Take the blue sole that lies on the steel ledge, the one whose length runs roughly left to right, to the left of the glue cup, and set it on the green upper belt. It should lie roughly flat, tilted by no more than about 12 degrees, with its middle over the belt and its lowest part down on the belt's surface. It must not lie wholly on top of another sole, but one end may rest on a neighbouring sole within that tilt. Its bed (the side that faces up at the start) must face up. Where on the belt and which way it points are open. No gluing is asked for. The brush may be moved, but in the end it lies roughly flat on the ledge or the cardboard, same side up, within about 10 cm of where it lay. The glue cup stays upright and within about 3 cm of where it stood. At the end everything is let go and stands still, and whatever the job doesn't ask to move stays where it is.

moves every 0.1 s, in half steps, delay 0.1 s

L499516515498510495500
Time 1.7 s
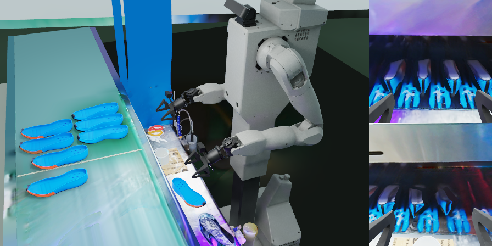C535 R461798701413537467465502594089e612786751 L501800589413539470466497594089e649786647

R499498504 L495534532498520489500
R499498504 L494556545495534479500
R499498504 L493572555493542474500
R499498504 L493576553489546472500
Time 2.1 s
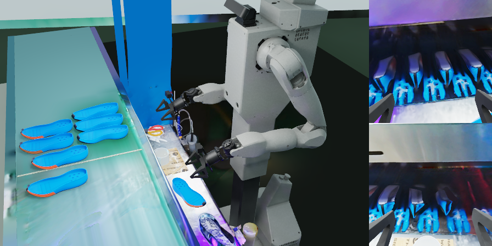C535 R461798701413537467465502594089e612786751 L501807595413545482481501598089e651786639

R499498504 L492572546489544472500
L492574544489544472500
L491576542489544472500
L493576536488544474500
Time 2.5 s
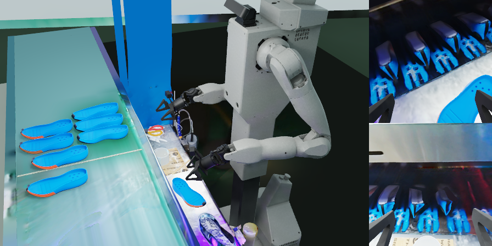C535 R461798701413537467465502594089e612786751 L499821607421560506513508599089e650785618

L493576531490544475500
L493576525488544474500
L492578523488542474500
L489576517488542474500
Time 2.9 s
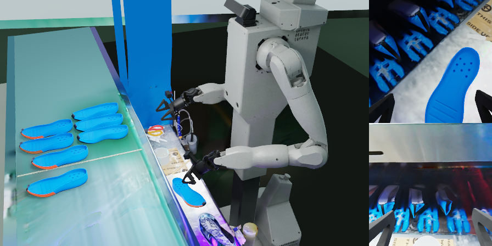C535 R461798701413537467465502594089e612786751 L499837618438574526546508589089e641785600

L488576515488542474500
L488568510489538477500
L488562504490534479500e418496455
L488544498492524486500
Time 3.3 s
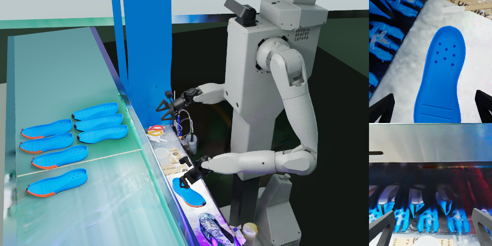C535 R461798701413537467465502594089e612786751 L499852624460584536569503572089e627784588

L487530495493516491500
L494518500496510494500
L499514497498506495500
L499506497
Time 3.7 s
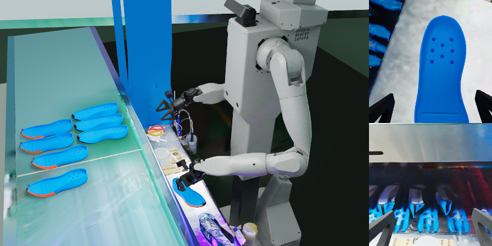C535 R461798701413537467465502594089e612786751 L497857625468588537577501564089e618784585

L501504496
L501504498
hold
hold
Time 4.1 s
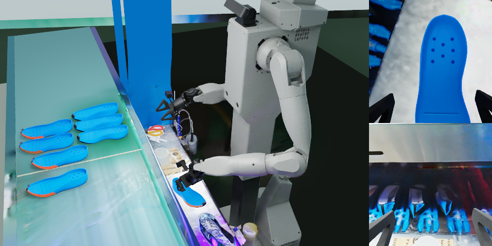C535 R461798701413537467465502594089e612786751 L497857625469588537577501564089e617784584

hold
hold
L505514504500504500500
L509528510
L509544512501506498500
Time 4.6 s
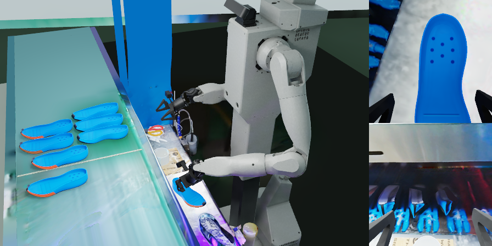C535 R461798701413537467465502594089e612786751 L497859625470588537578501563089e617784585

L503554514501508498500
L496548516
L489534513
L490522509
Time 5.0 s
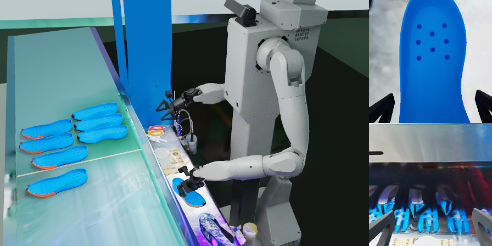C535 R461798701413537467465502594089e612786751 L500869627473589538581499559089e615785586

L491514507
L494506504
L497502503
L497500503
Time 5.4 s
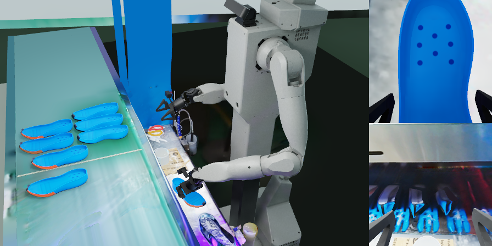C535 R461798701413537467465502594089e612786751 L498872627473588538581499559089e613786588

L495498502
L495498502
L497498503
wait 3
L498500499499500502460
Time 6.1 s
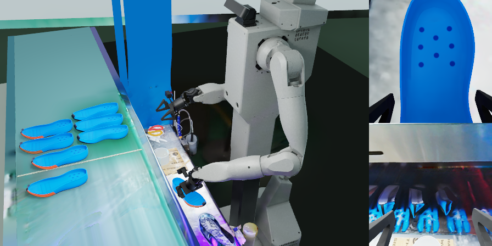C535 R461798701413537467465502594089e612786751 L498872627472588538581499559089e613786588

L498498499500500500460
L498498499500500500460
L500498500500498500460
L501500498500498500460
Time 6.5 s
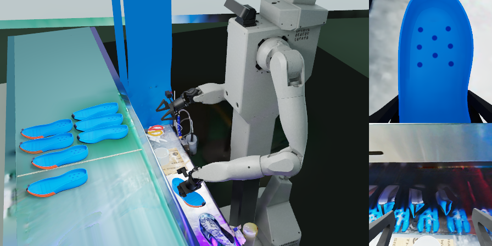C535 R461798701413537467465502594089e612786751 L498871627472588538581500559068e613786588

L502500501500500500460
L502482501
L500466500
L498434499
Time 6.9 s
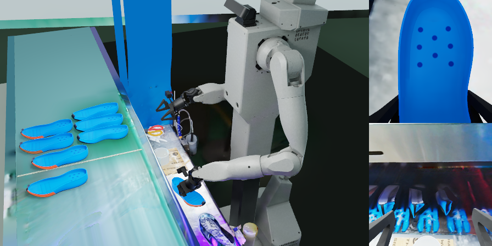C535 R461798701413537467465502594089e612786751 L497870628472588538581500559068e614786588

L502414494
L499384491
L495366490
L495358492501500504490
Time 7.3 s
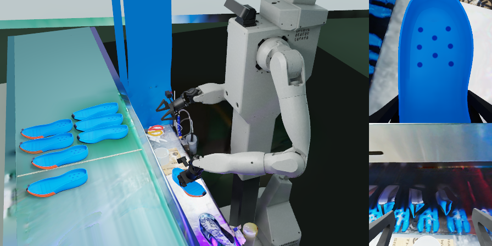C535 R461798701413537467465502594089e612786751 L498852629473588538581500559068e616783582

L491358490498500506490
L490360488497502509490
L487358489497504509490
L483360483496504511490e485476465
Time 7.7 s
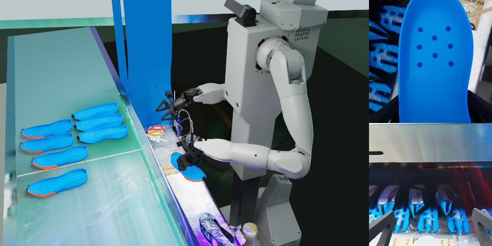C535 R461798701413537467465502594089e612786751 L497825628469588537581503559068e616778574

L477358481495504513490e478478466
L467362475492504516490
L463362478495506515490
L451368465493506514490
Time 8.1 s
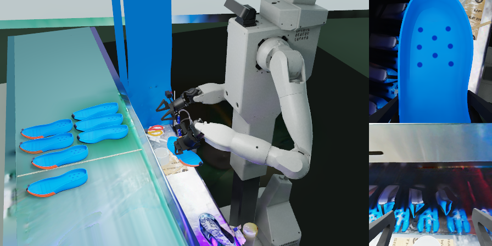C535 R461798701413537467465502594089e612786751 L492799625464586536582511556068e611773567

L441370457493506514490
L424380447494508511490
L412390438495508507490e407460470
L395414427498510499490e391458479
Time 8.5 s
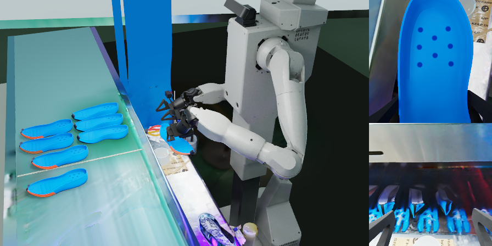C535 R461798701413537467465502594089e612786751 L483777618461585536585518550068e598765559

L379424417499508496490e378452483
L365442414502510490490e366444489
L355456407504510482490e353434495
L342478397506508479490e346428503
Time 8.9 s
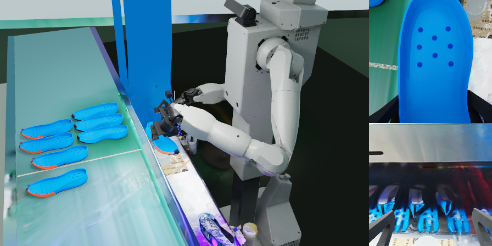C535 R461798701413537467465502594089e612786751 L466768606465586537587515546068e582759556

L329488391508508477490e335420514
L333502392508506479490e343422521
L340514397509504482490e349424528
L364522412507502488490e375434529
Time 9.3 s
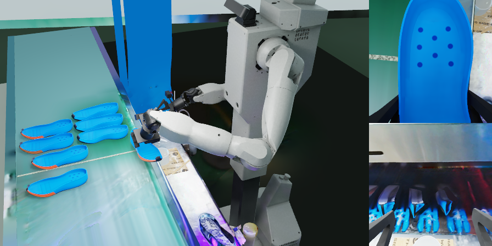C535 R461798701413537467465502594089e612786751 L448769594475588540590506544068e565752557

L390528428505500493490e401448527
L427522454e436464519
L464514481
L492502504
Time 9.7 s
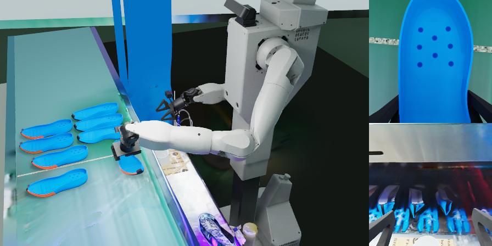C535 R461798701413537467465502594089e612786751 L432776584479589541590501543068e550744561

hold
hold
hold
hold
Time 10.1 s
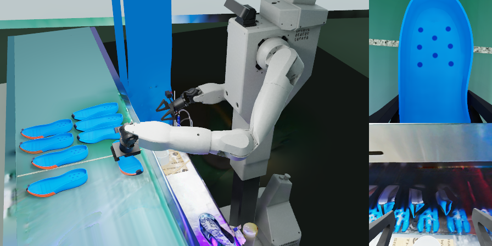C535 R461798701413537467465502594089e612786751 L431777584479588542590501543068e550744561

L500504500
L500510500
L500512500
L499514502
L500516500e500494494
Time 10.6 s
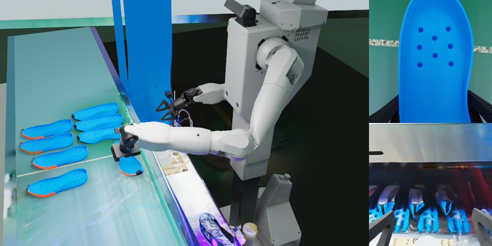C535 R461798701413537467465502594089e612786751 L432777584480588542590500543068e550744561

L500516500e501492492
L500500500
L500500500
hold
